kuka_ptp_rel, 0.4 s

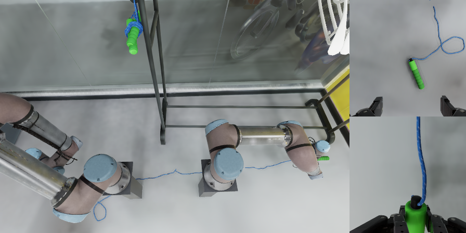R joints 4 14 37 -160 -91 5, 192 -1095 106, 0 -34 -94, 100 0 0, 32. L joints 147 -42 139 -190 -84 -50, 78 675 366, -6 12 -99, -95 -30 2, 87. Camera -196 -41 1506, 50 -1 -87, -3 -100 -1

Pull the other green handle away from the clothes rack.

R: PTP_REL {A1 0.03, A2 -0.06, A3 0.11, A4 -0.04, A5 0.00, A6 0.00}
R: GRIP(0.0)
L: PTP_REL {A1 0.01, A2 1.03, A3 -0.62, A4 -0.44, A5 0.15, A6 -0.30}
L: GRIP(87.6)
